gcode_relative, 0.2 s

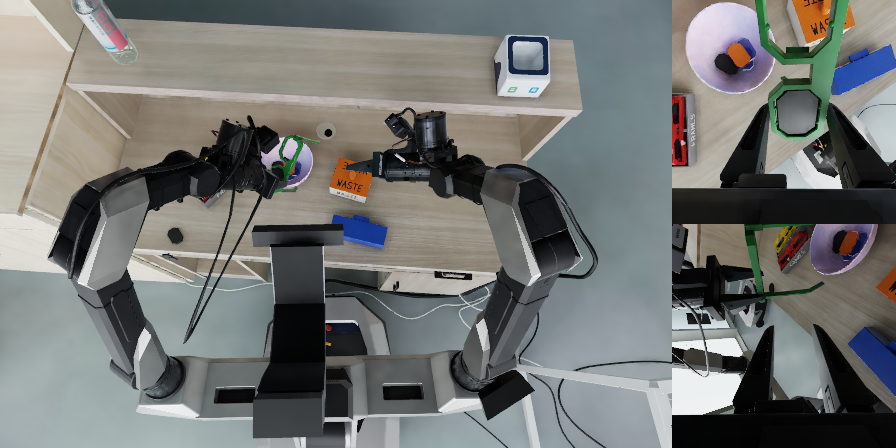R 383 -94 276, 24 84 -48, 26 -53 -81, 32. L 386 87 230, 33 -44 -83, -62 -77 16, 46. Camera 30 -49 1002, 30 0 -95, -2 -100 -1

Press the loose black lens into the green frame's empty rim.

T1 G91 G1 X6.9 Y49.4 Z0.8 A4.3 B-2.7 C-0.5 S31.6
T2 G91 G1 X0.7 Y4.8 Z0.8 A-0.3 B1.3 C2.0 S0.0
